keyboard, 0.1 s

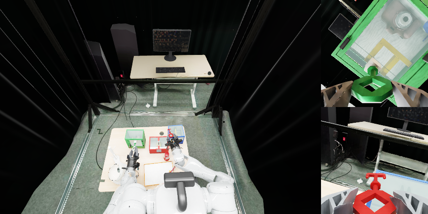R 82 1082 567, -20 23 95, 96 -15 23, 42. L -240 1100 452, 2 0 100, -77 64 1, 42. Camera 1274, -1 77 64, 100 1 0

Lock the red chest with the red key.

R> a6 r1 k2 q4 l1 x42 L> l7 x42
